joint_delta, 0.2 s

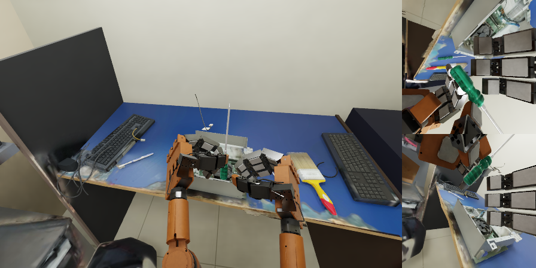R joints 91 -89 -128 -98 84 -52 -31, 447 -113 252, 21 92 -34, -69 38 62, 48, tips -132 -53 131, -149 -107 130, -125 -134 129, -102 -160 116. L joints -93 -107 -35 86 -84 58 -144, 494 -71 277, -1 -95 -31, 74 20 -65, 16, tips -135 65 123, -129 100 117, -87 108 115, -64 133 104. Torso joints 631. Base. Camera 82 -3 701, 78 0 -62, -1 -100 -1

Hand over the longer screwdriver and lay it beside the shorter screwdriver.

R500500500500500500500499t500499499i499500500m499500500r500500500 L499500500500500500499499t500500500i500500500m500501500r499501500 B500500500
